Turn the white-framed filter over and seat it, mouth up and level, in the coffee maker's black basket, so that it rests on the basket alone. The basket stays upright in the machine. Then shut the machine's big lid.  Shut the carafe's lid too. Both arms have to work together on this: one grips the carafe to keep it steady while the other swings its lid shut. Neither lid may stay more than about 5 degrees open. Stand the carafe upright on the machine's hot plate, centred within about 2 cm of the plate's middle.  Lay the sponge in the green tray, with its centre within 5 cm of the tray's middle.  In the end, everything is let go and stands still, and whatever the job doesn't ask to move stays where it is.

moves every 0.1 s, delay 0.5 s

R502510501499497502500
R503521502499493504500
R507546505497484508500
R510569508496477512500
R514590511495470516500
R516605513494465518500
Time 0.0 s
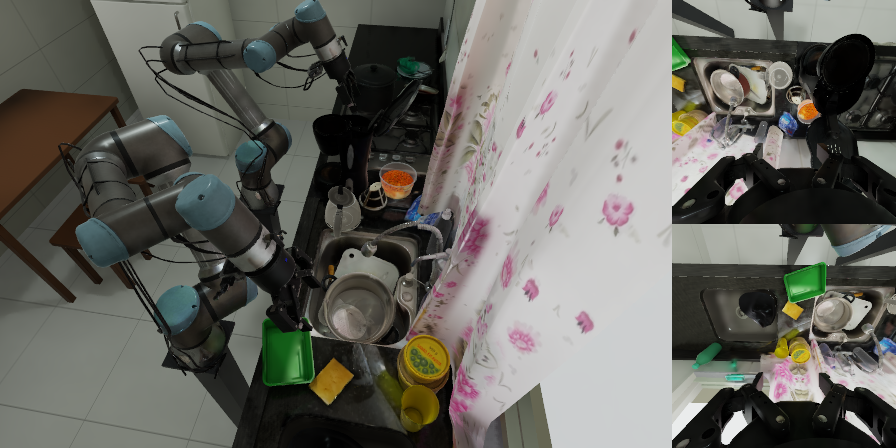C550 R486668332548588492514502599088 L514670514546588493513501599088

R517614514494462520500
R517618515493460520500
R517621515493459521500
R517622516493459521500
R516622515493459521500
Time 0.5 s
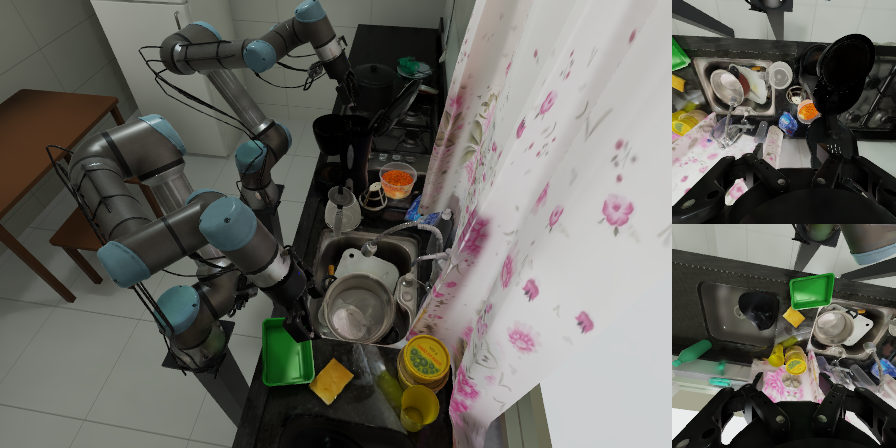C550 R489683333541591497497505600088 L514670514546588493513501599088

R516621515493460521500
R513619513494466518500
R511616511495471515500
R507612508497480510500
R503609506498487506500
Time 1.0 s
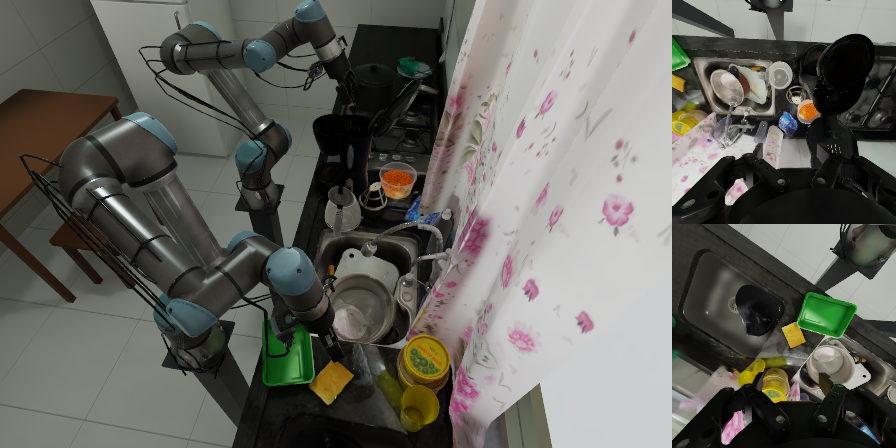C550 R494718337520598503456507589088 L514670514546588493513501599088

R500601506499493503500
R497594508499497502500
R494582511
R493571515
R493555514
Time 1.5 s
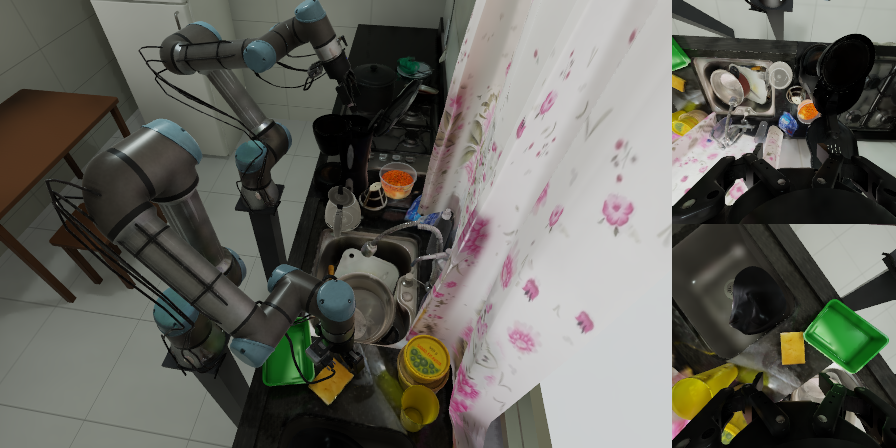C550 R498753340502600501428501569088 L514670514546588493513501599088

R494542513
R495527509
R497516506
R498509503
R499505502
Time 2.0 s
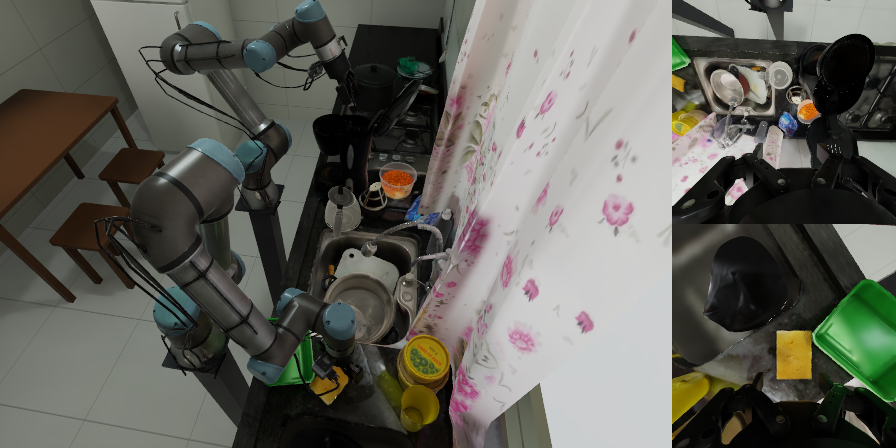C550 R498780343500600500425500566088 L514670514546588493513501599088

R499502501
hold
hold
hold
R500501500
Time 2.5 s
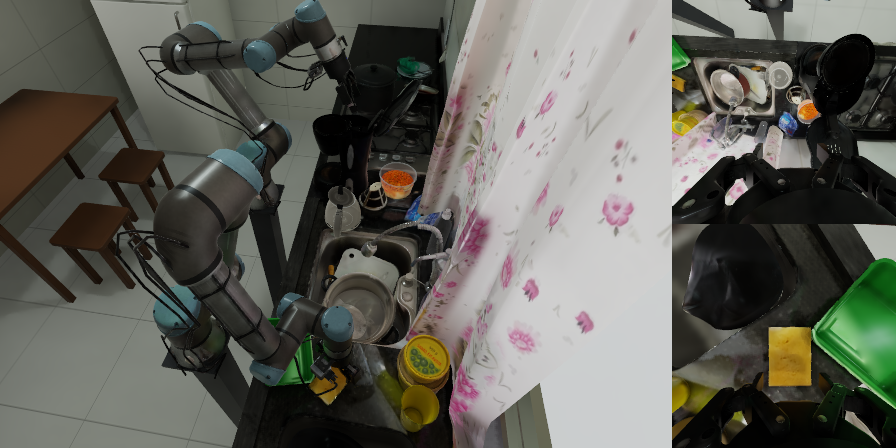C550 R497788346500600500425500566088 L514670514546588493513501599088

R500502499
R499505498
R499507498
R499511498
R499514498
R500518498
R500521499
R500520499
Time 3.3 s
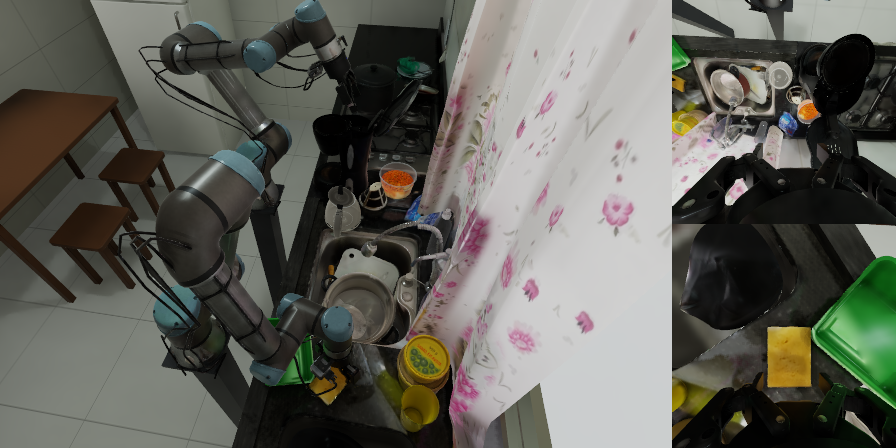C550 R497789346500600500425500566088 L514670514546588493513501599088

R500519499
R500513499500500499460
R500508499500500499460
R500504499500500499460
R500502500
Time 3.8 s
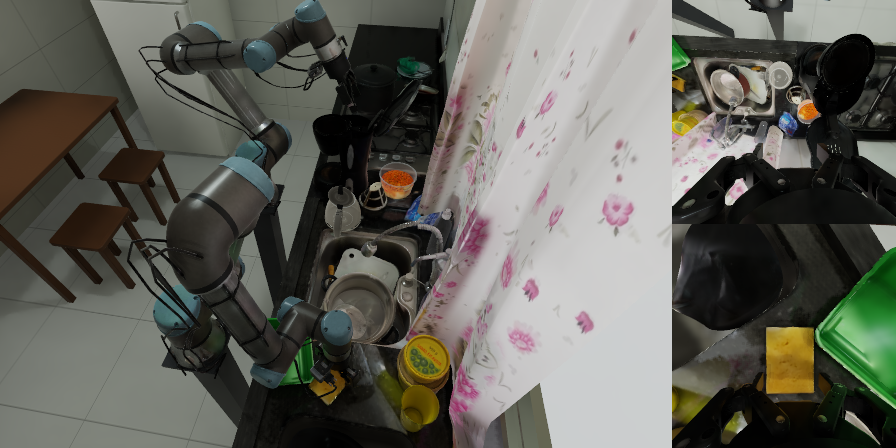C550 R496793345500600500425500566088 L514670514546588493513501599088

R500501500501500500460
R500501500501500500460
R501496499501500500460
R502492499500500500460
R504480496
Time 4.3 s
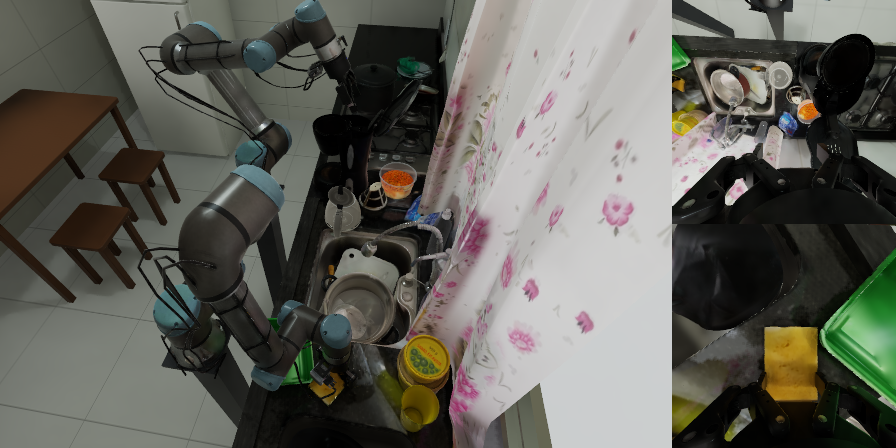C550 R496797345500600500425501566075 L514670514546588493513501599088

R507469493
R511454490
R513444488
R512445489
R511450490
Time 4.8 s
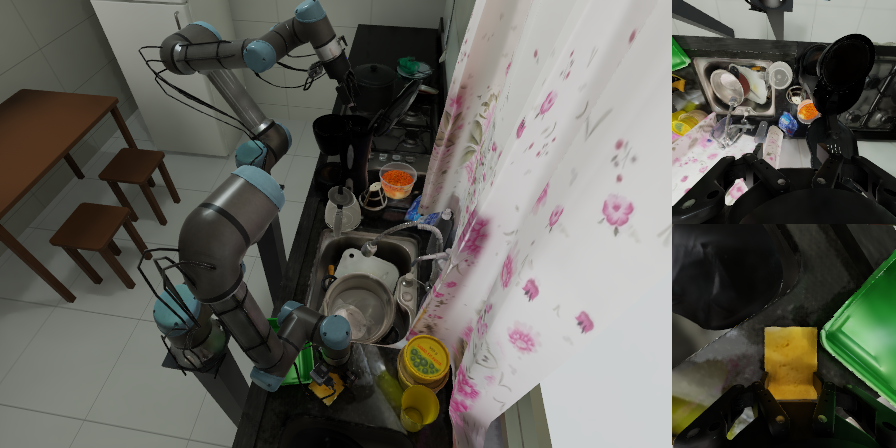C550 R496797345500600500425500566071 L514670514546588493513501599088

R508464493
R505476495
R503486497
R502492498
R501495498
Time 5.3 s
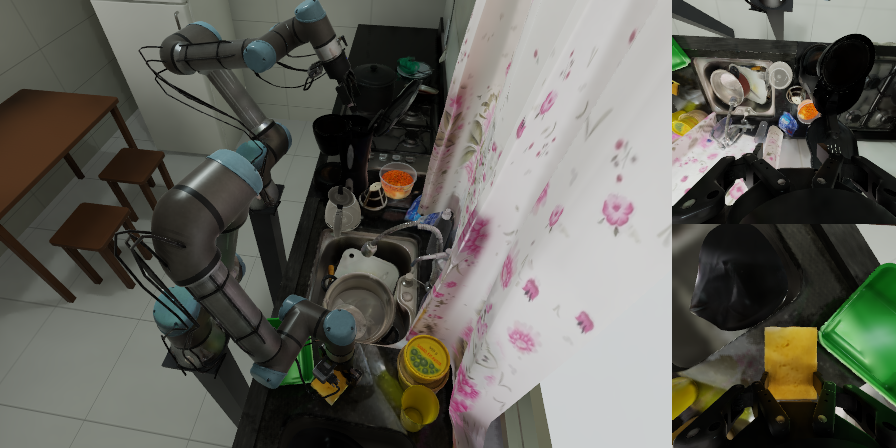C550 R499785343500600500425500566071 L514670514546588493513501599088

R501496498
R501497499
R501498499
hold
hold
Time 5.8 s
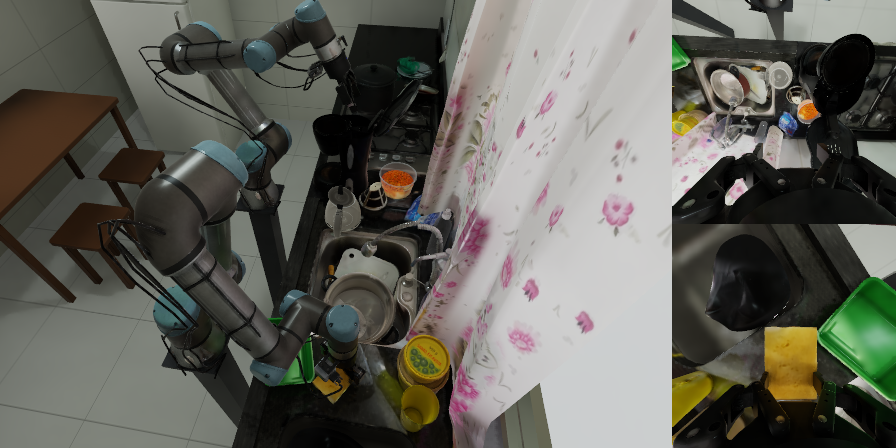C550 R500778342500600500425500566071 L514670514546588493513501599088

hold
hold
R498494502
R495488503
R484479510501495501490
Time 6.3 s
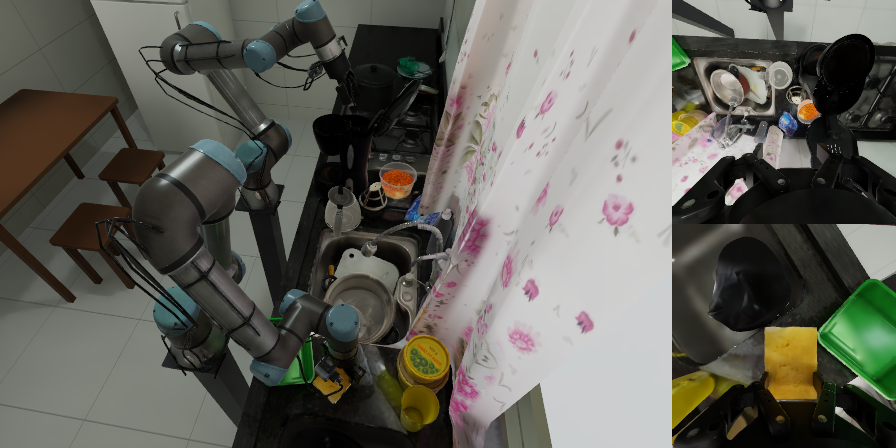C550 R500777341501600500425501566071 L514670514546588493513501599088

R473472516501489501490
R455475526501478501490
R440479535501468501490
R428486541500459500490
R421492546500453500490
R418497547500450500490
R417501547500449500490
R428513541500455500490
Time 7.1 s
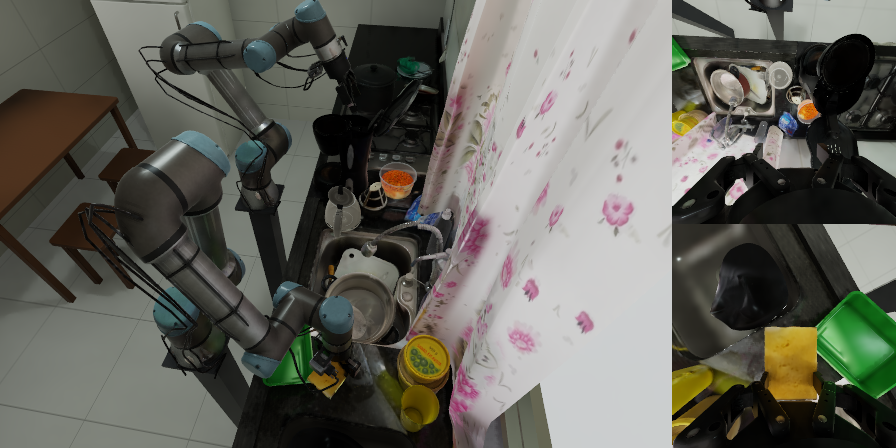C550 R495771344500600500420500560071 L514670514546588493513501599088

R438524535500462500490
R457539525500474500490
R472550516500483500490
R484552510500491500490
R490552506501495501490
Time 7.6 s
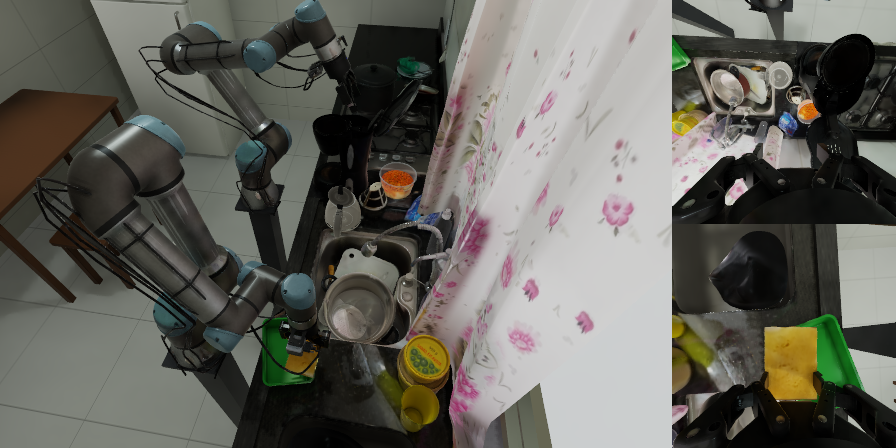C550 R472768357500600500401500517071 L514670514546588493513501599088

R494542504
R496532502
R497521502
R497512501
R498507501
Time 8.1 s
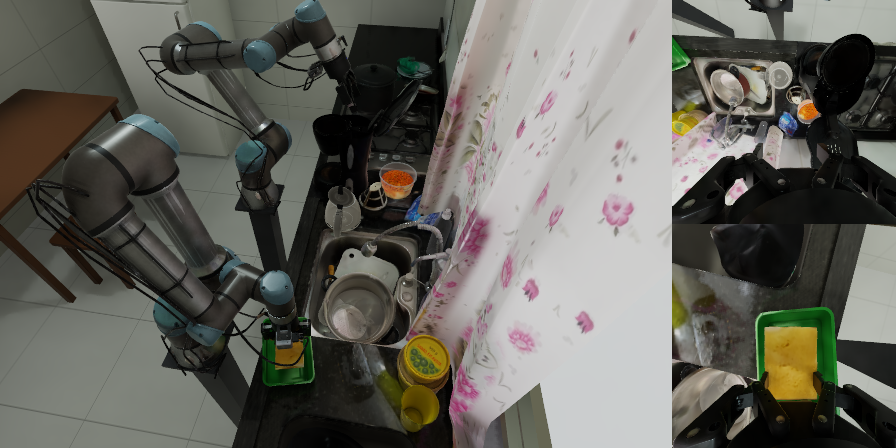C550 R460779364501600500401500490071 L514670514546588493513501599088

R498504501
R498502501
R499501501
R499501501
hold
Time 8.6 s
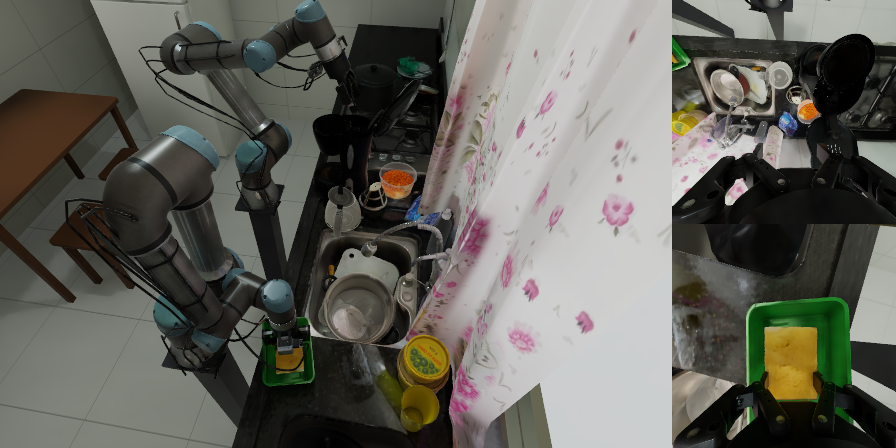C550 R459788365500600500401500488071 L514670514546588493513501599088

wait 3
R500500500500500500517
R500500500500500500517
R500500500500500500517
R500500500500500500517
R500494500500500500517
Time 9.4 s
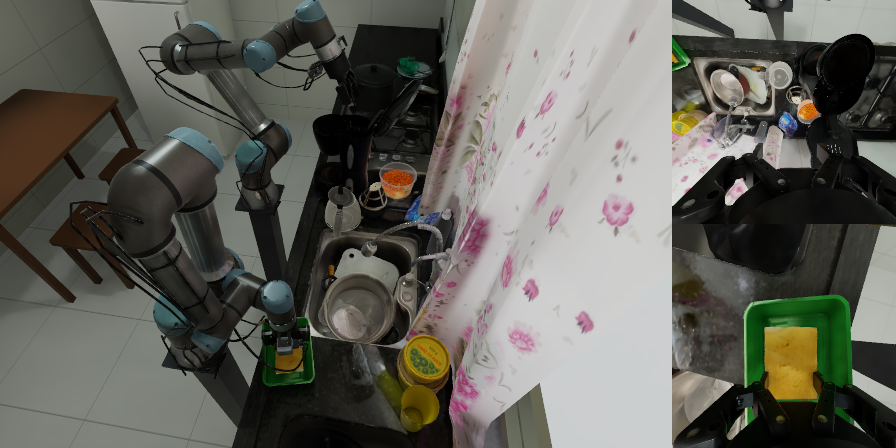C550 R459789365500600501401500488071 L514670514546588493513501599088

R500488500
R501472501
R502458501
R505439504
R508424507
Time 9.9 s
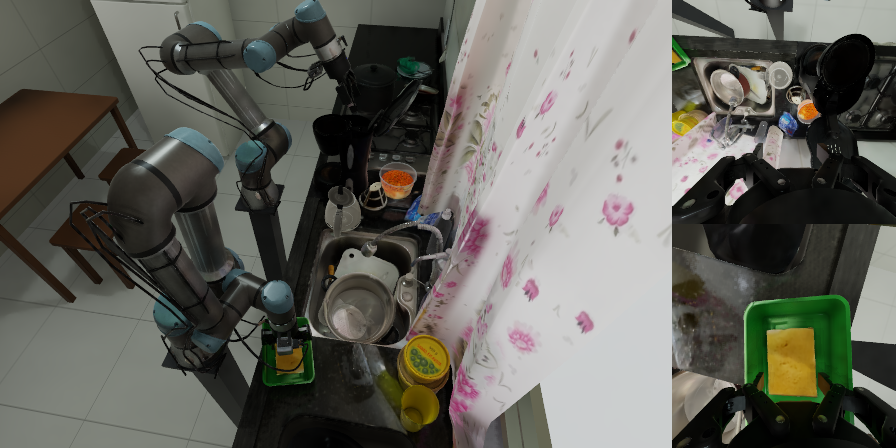C550 R459789365499600501401500488087 L514670514546588493513501599088

R513412516
R517405524501501499500
R523411545505503500461
R529419563508504500461
R535433584512506500461 L499505497499496501460
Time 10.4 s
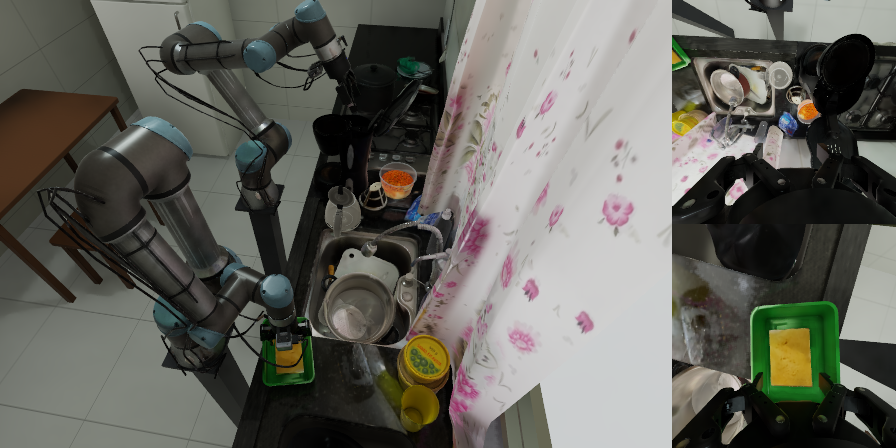C550 R459780365499600501401499488088 L514670514546588493513501599088

R539444600515507500490 L497510494498493502460
R542452611518508500471 L493523486497483505460
R544457618519509501486 L489534479495475508490
R544463620521509501500 L486545472493467510460
R544468622522510501500 L483553467492461512460
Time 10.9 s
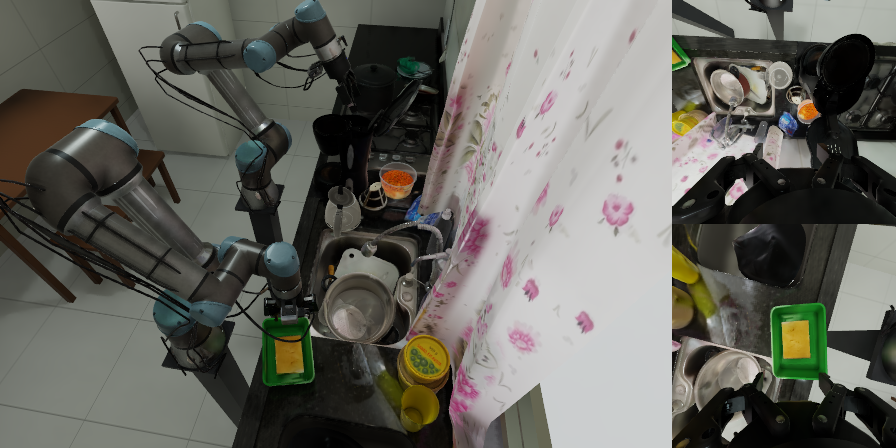C550 R465754375500600504400500490083 L514670514546588493513501599088

R541484620528510499500 L482557464492457513460
R537499619533510498500 L481560462491455514460
R532520616540511496500 L480562461491453514460
R527535614546511495500 L480563461491453514471
R522546609547511495500 L479563461491453514486
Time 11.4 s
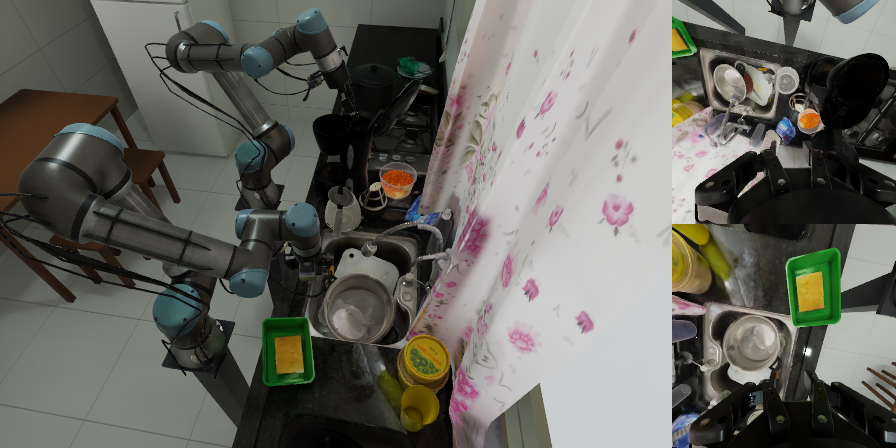C550 R478740407501598522400501499049 L512677509541591498494506600047

R513538582537508496500 L484548470494464511493
R511538577536507496500 L484548470494464511500
R506530559528505497500 L489534479496475508500
R506533561525504497500 L487539475495471509500
R507537564522504498500 L486544472493467510500
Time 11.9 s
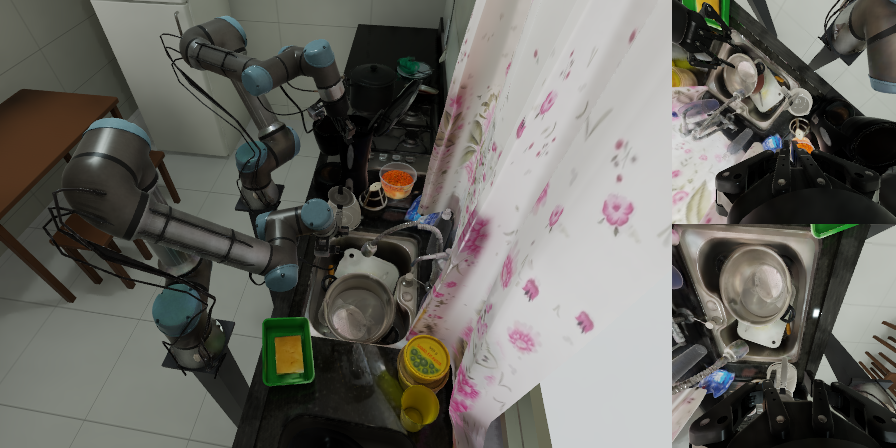C550 R491742442508583555401503511049 L507695498527596504448511585006

R508539565516503498500 L484549468492463511500
R509539565510502499500 L483552466492461512500
R506534554506501500500 L485545470493466510500
R505528543 L488538475495472509500
R504519529 L492526484496481506500
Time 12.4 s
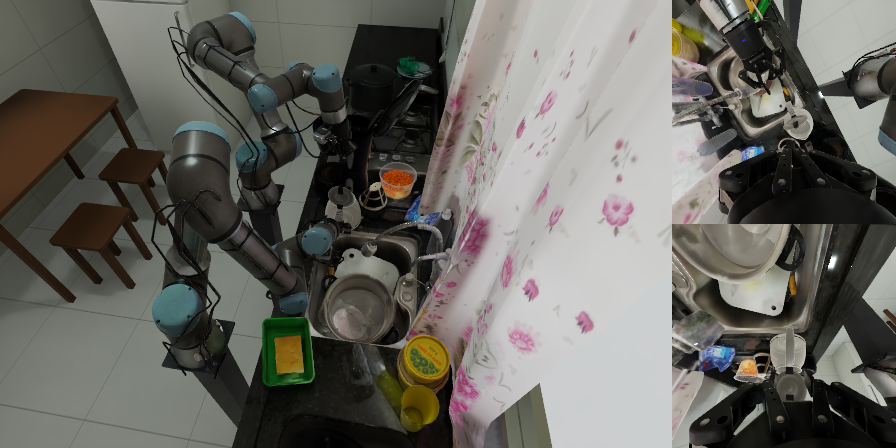C550 R495752465516559579402502519049 L502708489515599506421508561001

R503511517 L495516490498488504500
R502506509 L497509495499494502500
R501503505 L498504497500497501500
R501501502 L499502499
R500501501
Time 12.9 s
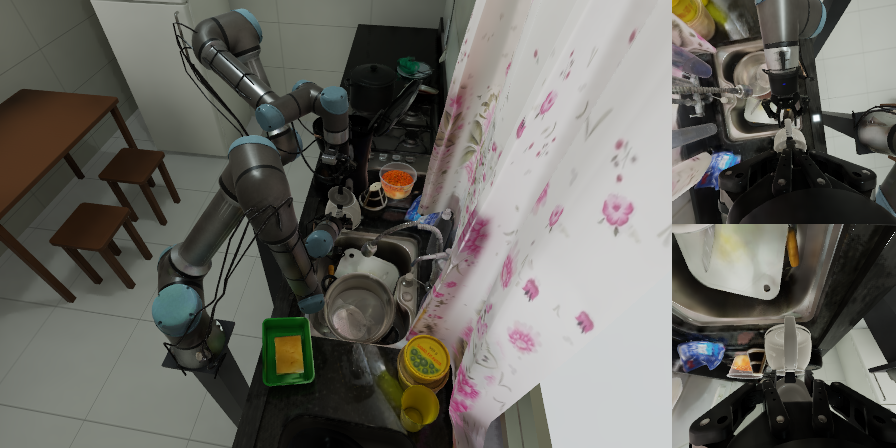C550 R498763482518550584402500521049 L498722480503600501404502529001

hold
hold
hold
hold
R501502504 L500504500
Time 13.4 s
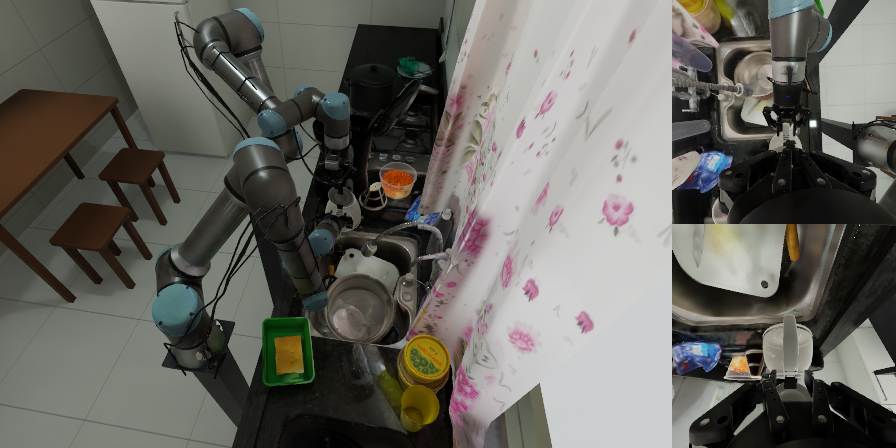C550 R498765485518550585402500521049 L497725478500600500402500521001

R502504507 L500508501
R504509515 L501517501
R506513522 L501525502
R507516527 L501534503
R507517529 L501540504
R506515525 L501543504
R504512520 L501543504
R503508513500500499460 L501536504
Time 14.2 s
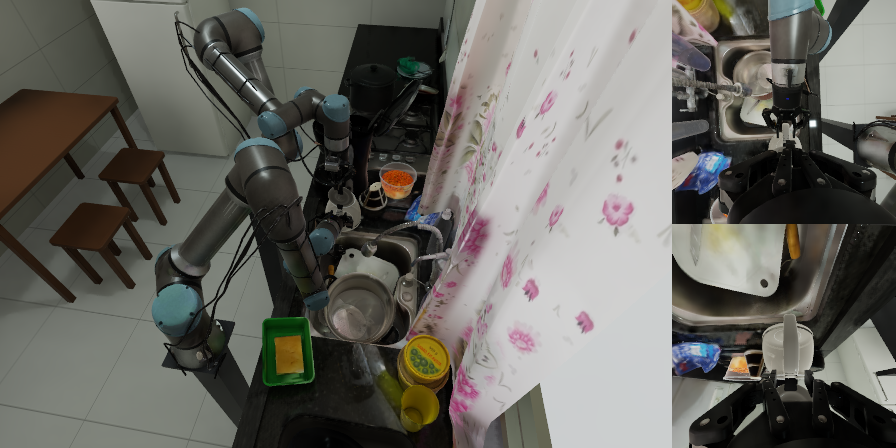C550 R498766487519550585402500521049 L497727478500600500402500521001

R501505508500500499460 L501529503
R501502504500500499460 L501519502
R500501502 L501512502
R500500501500500500463 L501506501
R500500500500500500476 L501503501
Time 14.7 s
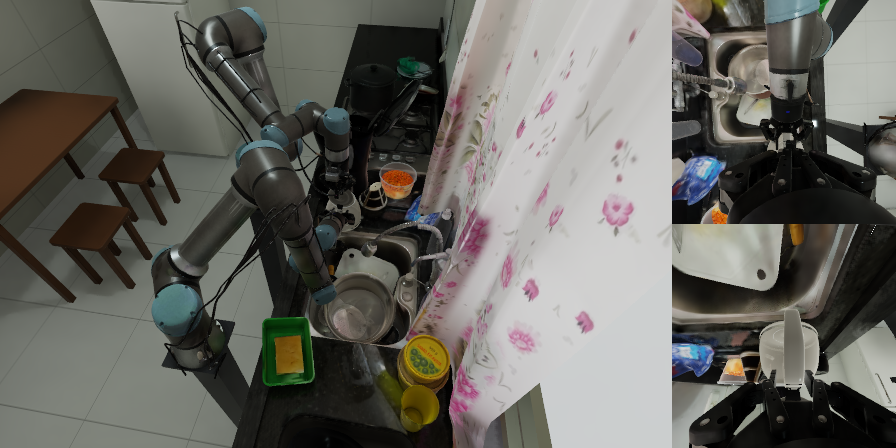C550 R500770494519550585402500521049 L497738479500600500402500521001

R500500500500500500476
R500500500500500500475
hold
L501500506
L502501511
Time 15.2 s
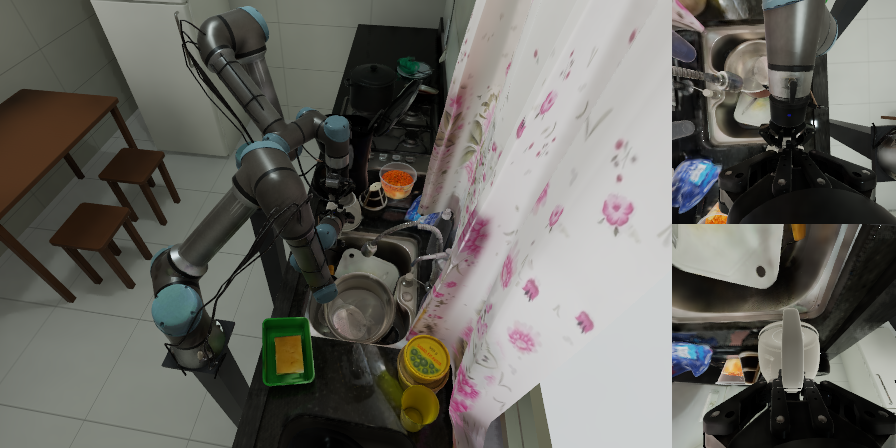C550 R501771496519550585402501521025 L497744480500600500402500521001

L505502524
L508502535
L510505546
L512507553
L512514555
L512521556
L511531551
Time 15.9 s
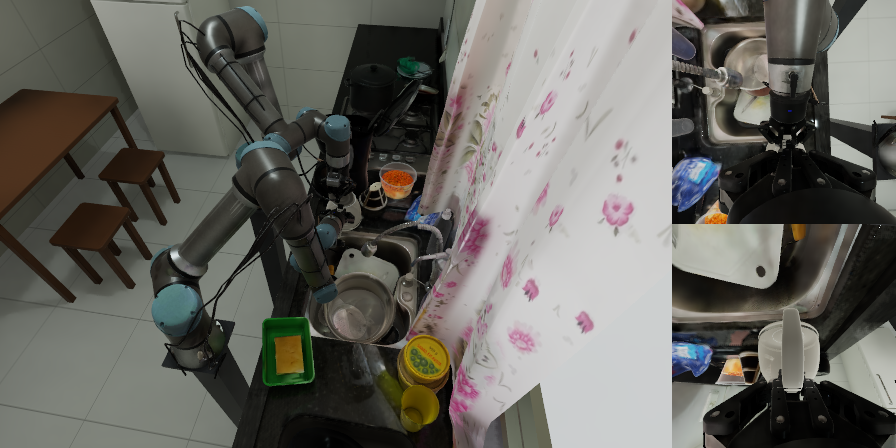C550 R501771496519550585402501521025 L498745482500600500402500521001

L509538547
L507543538
L506545530
L504538521
L502531514
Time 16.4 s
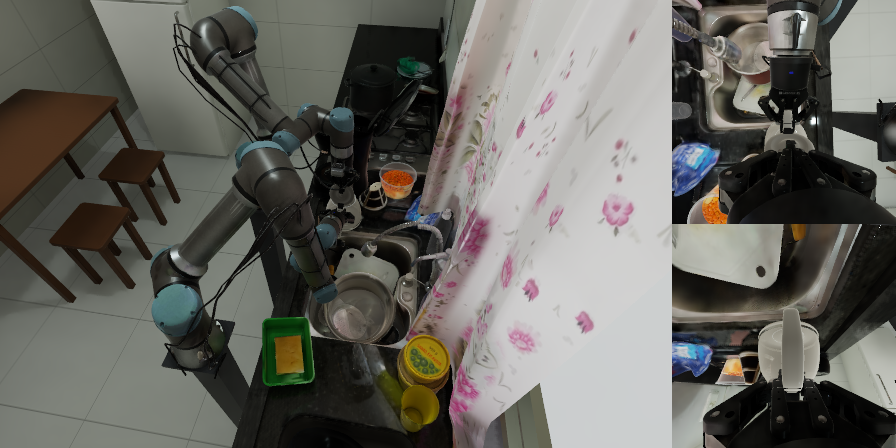C550 R501771496519550585402501521025 L502748498500600500402500521001

L500491504
L498454495
L497421489
L497398484
L497415487
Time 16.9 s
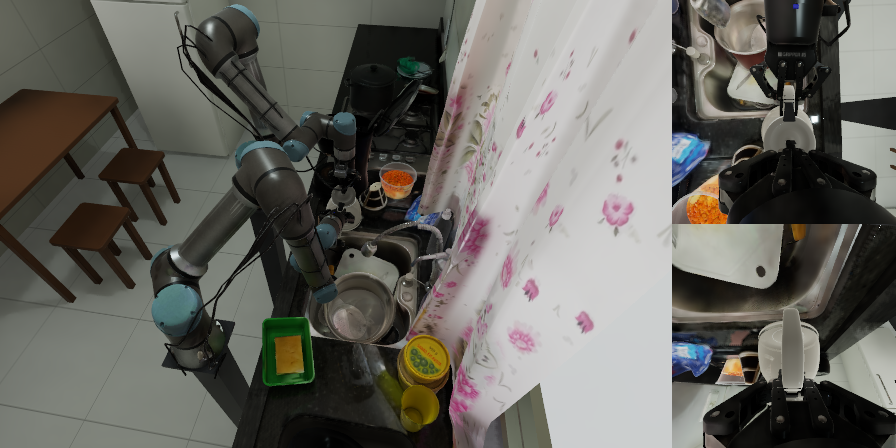C550 R501771496519550585402501521025 L504760509500600500402500521001

L497439491
L497464495
L498481497
L499490498
L499495499
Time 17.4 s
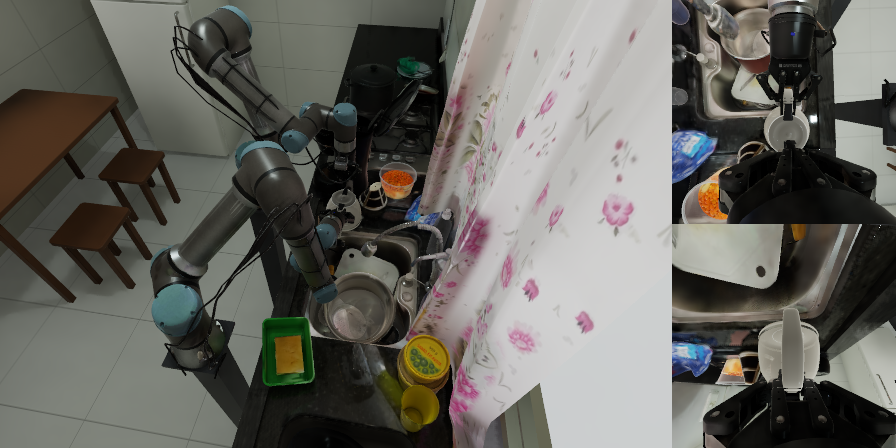C550 R501771496519550585402501521025 L504747507500600500402500521001

L500497499
hold
hold
hold
hold
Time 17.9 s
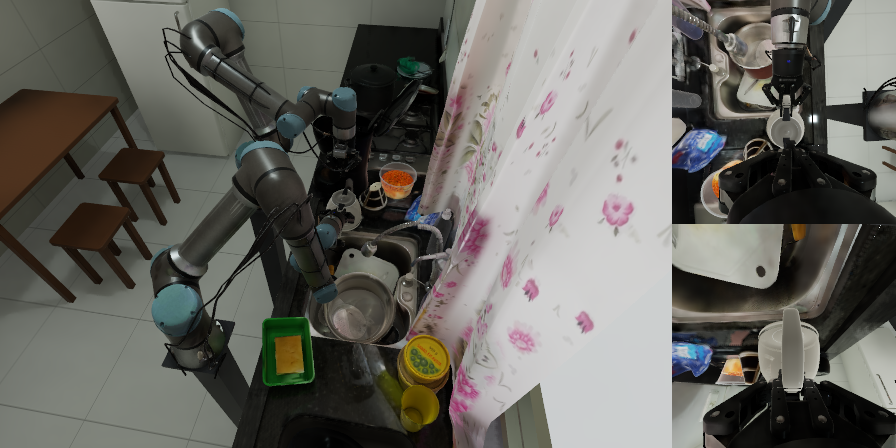C550 R501771496519550585402501521025 L503735506500600500402500521001

hold
hold
hold
hold
hold
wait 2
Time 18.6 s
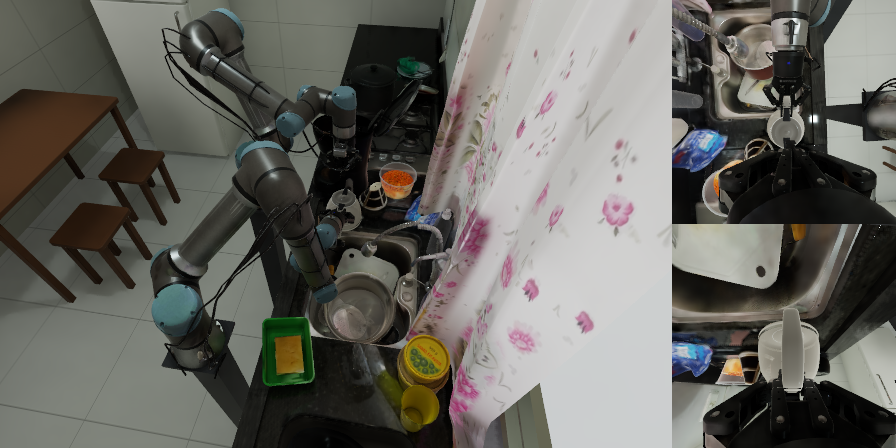C550 R501771496519550585402501521025 L503734505500600500402500521001

hold
R500496500 L501494499498505500540
R499491499 L502487498497510500540
R493481500 L504472495495522499540
R488470500 L507457492493533498540
R474462504500502500490 L509444490491543497540
R461458508500504500490 L511435489489551496526
R447457512500506500490 L511429488489555496512
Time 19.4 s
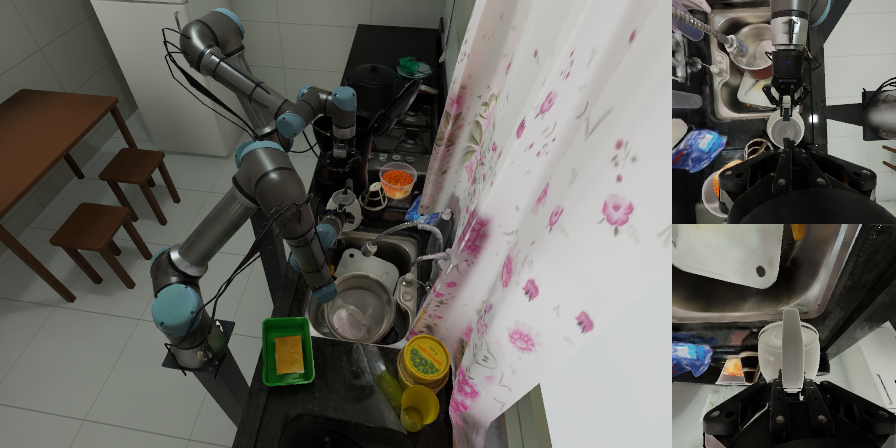C550 R501771496519550585402501522025 L503735506500600500403500522001

R437457515500507500490 L512426488488558496513
R432459520500507499490 L512425488488559496507
R430462523501506499490 L511424488488559496500
R433470533501501499490 L511424487488559496500
R437478542501496500490 L511424487488559496500
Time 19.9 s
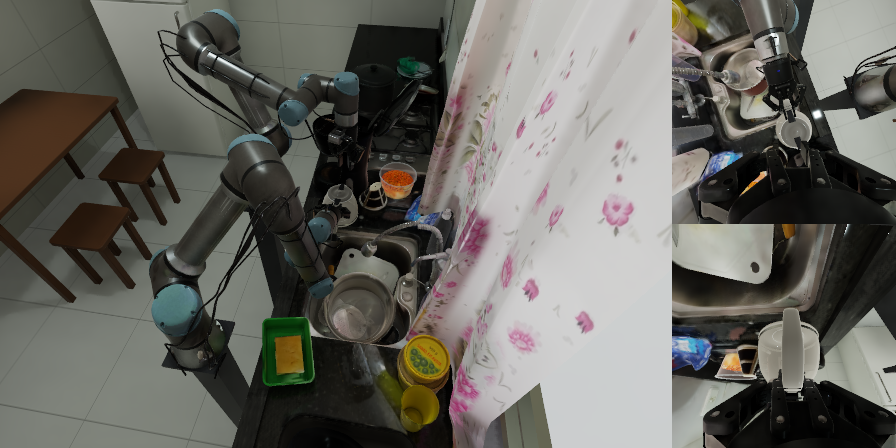C550 R495764497520550584403500523025 L505722503500600493416504554043

R445487552501491500490 L511424487488559496500
R452495560500487500490 L511424488488559496500
R465499562500488500490 L511424488487560496500
R474504560500490500490 L511424488487560496500
R485505549500493500490 L511426489488558496500
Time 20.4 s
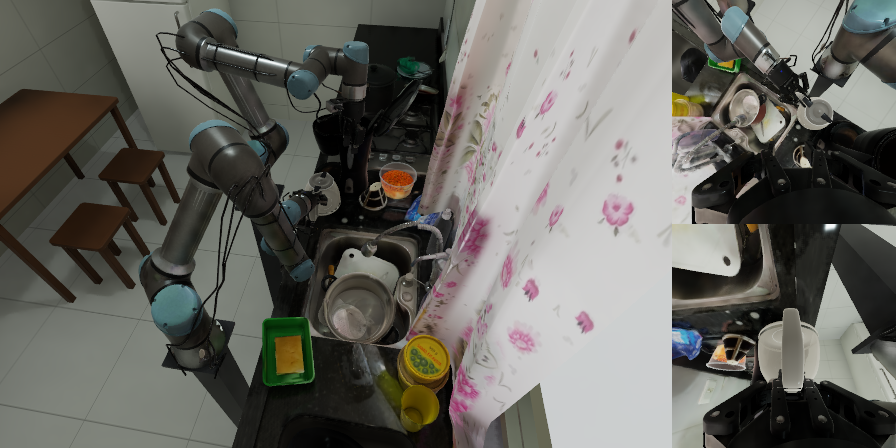C550 R476753503525551583404501528025 L508700500496598481463516591053

R492505539500496500490 L510428489488556496500
R496503526 L509440491490547497500
R499502516 L507451492492538498500
R500500509 L504468495495525498500
R500500504 L502480497497515499500
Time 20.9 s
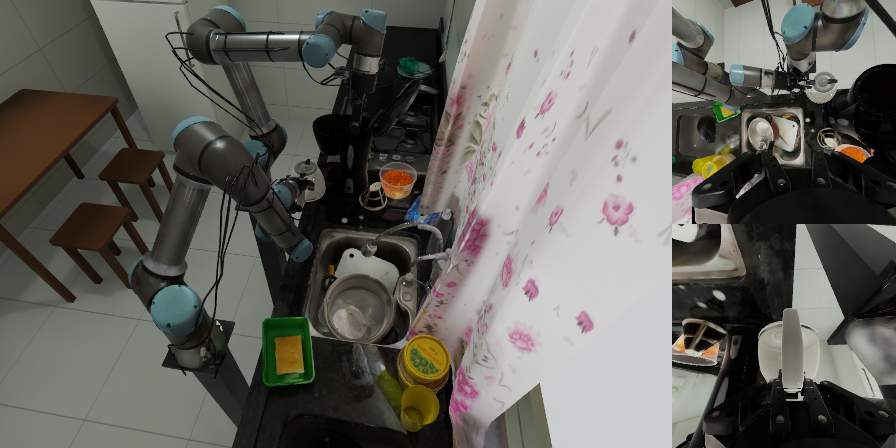C550 R463751520516550585402500518025 L512677496485596475523528593053

R500499502 L501489498498508499500
L501494498499504500500
L500497499
L500498499
hold
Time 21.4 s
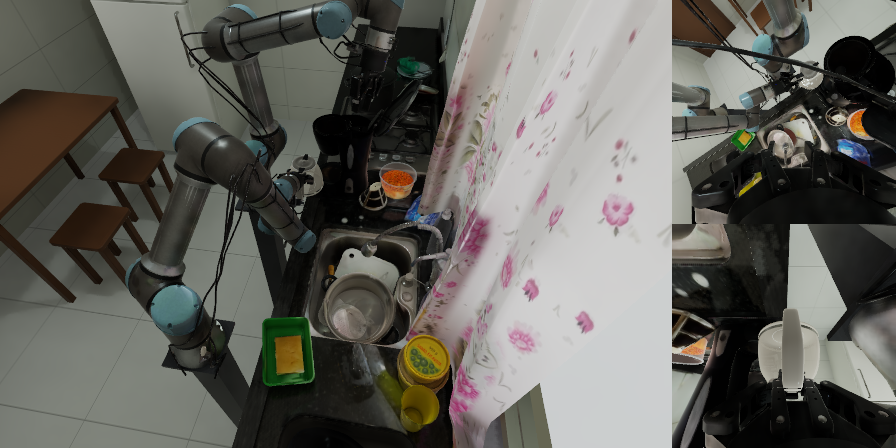C550 R461752527514551585401500516025 L514661494476594475562535570053

hold
hold
hold
hold
R501500501
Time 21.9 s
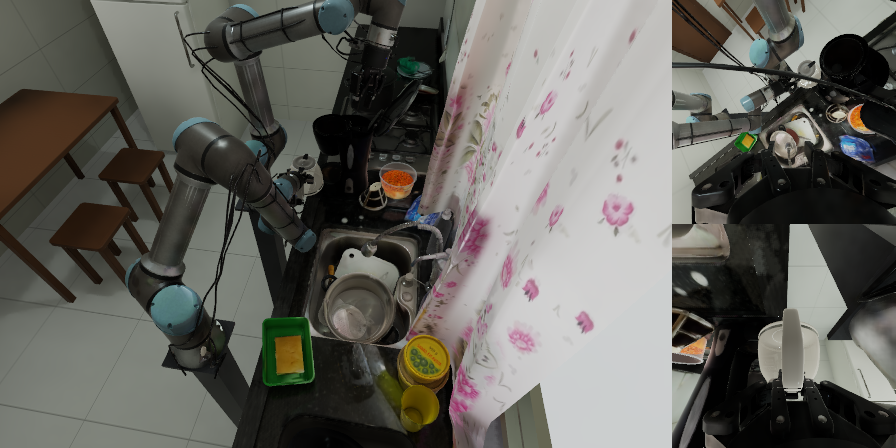C550 R461752528514551585401500516025 L514659494475594475566535566053

R502501501
R505502504501500499490
R508503506
R514503511
R520503515
R527502519
R531502523
R535501525
R537501526
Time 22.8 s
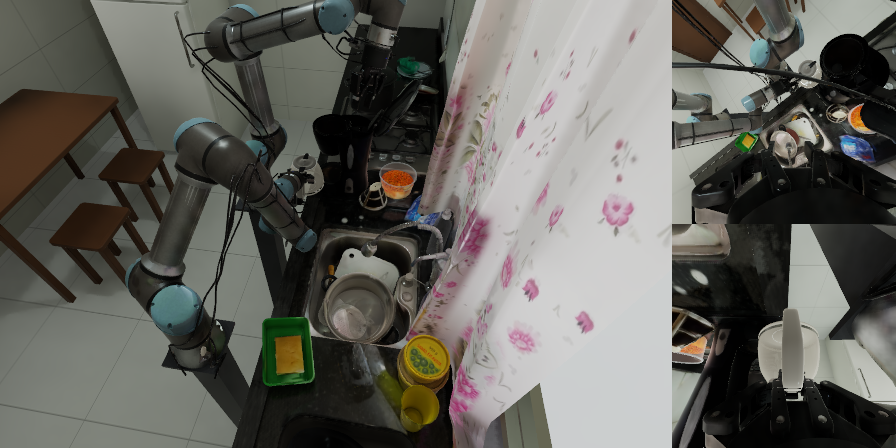C550 R462752529514550585401501516025 L514659494475594475566535566053

R538501527
R538501527
R537501527
R536501526
R533501524
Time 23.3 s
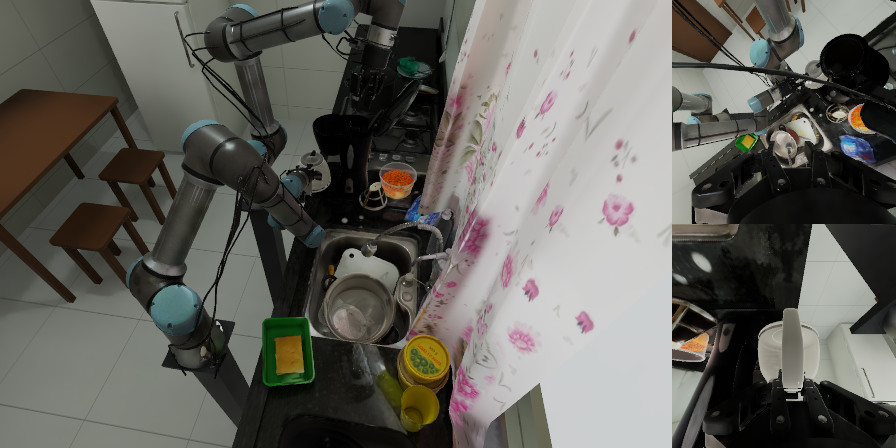C550 R470753534514550586401501516025 L514659494475594475566535566053

R530501521
R523502517
R518502513
R511503508
R507503505
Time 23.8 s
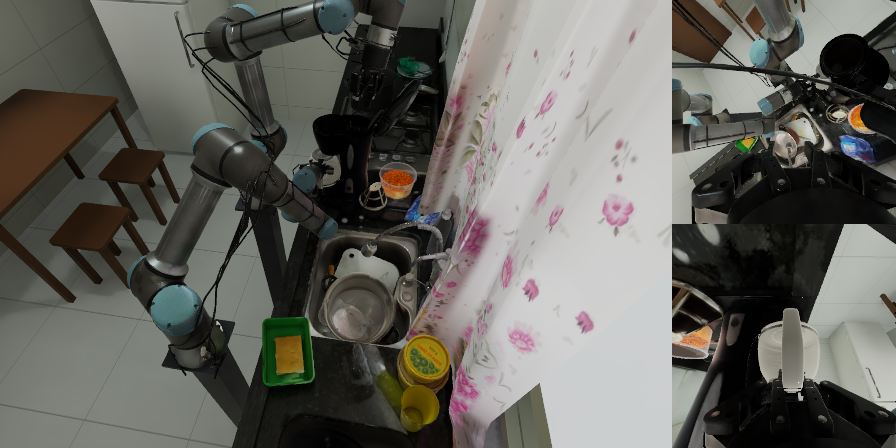C550 R481753542514550586401501516025 L514659494475594475566535566053

R503503502
R502502501
hold
hold
hold
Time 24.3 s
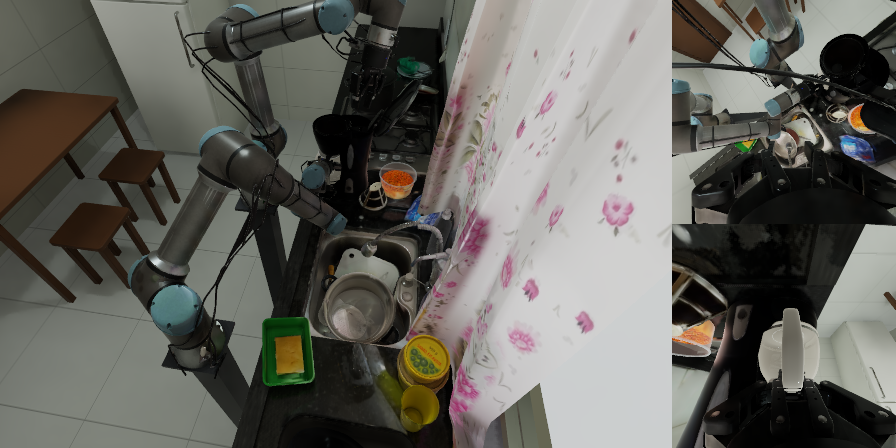C550 R488753547514550586401501516025 L514659494475594475566535566053

R500501500500499500524
R500501500500499500524
R500501500500499500524
R500500500500500500524
R499498496500500500521
R499496492500500500505
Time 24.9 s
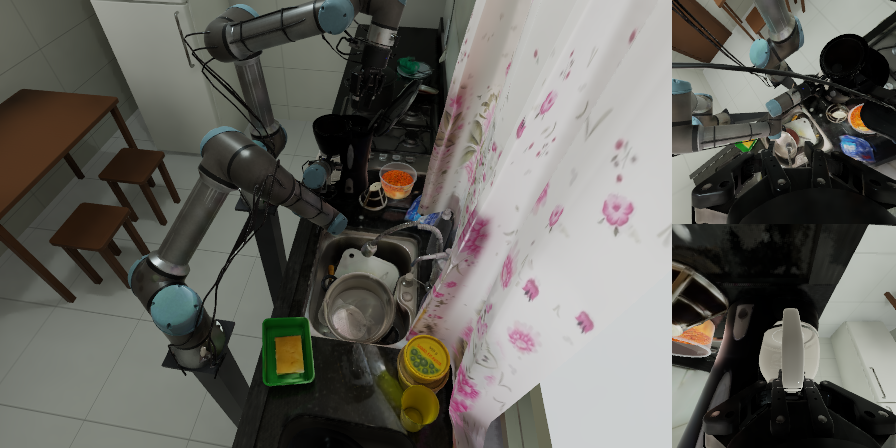C550 R488753548514550586401501516025 L514659494475594475566535566053

R497490481
R495483471
R493476457
R492472446
R499470437496501501540
